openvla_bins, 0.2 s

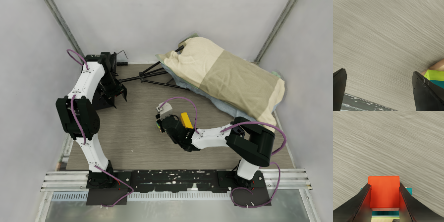R -29 36 857, -47 -54 70, 86 -45 22, 25. L -237 -43 849, 3 50 87, 77 -57 30, 62. Camera 854, -3 -49 -87

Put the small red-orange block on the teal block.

128 128 128 128 128 128 39 128 128 128 128 128 128 182
